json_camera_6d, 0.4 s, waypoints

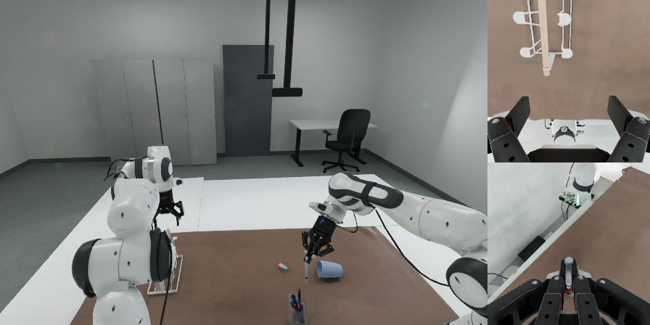R 234 353 925, -52 83 -21, -69 -27 67, 9. L -324 271 1072, 5 97 22, 99 -7 11, 88. Camera 976, 0 -93 -36
{"right": {"position": [0.234, 0.353, 0.925], "rotation": [-0.498, -0.493, -0.713, -0.691, -0.271, 0.670], "gripper": 0.009}, "left": {"position": [-0.324, 0.271, 1.072], "rotation": [-0.120, -0.211, 0.970, 0.992, -0.071, 0.107], "gripper": 0.088}}

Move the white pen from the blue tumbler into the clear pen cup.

{"right": {"position": [0.238, 0.374, 0.921], "rotation": [-0.473, -0.530, -0.704, -0.663, -0.313, 0.680], "gripper": 0.000}, "left": {"position": [-0.324, 0.271, 1.072], "rotation": [-0.120, -0.211, 0.970, 0.992, -0.071, 0.107], "gripper": 0.088}}
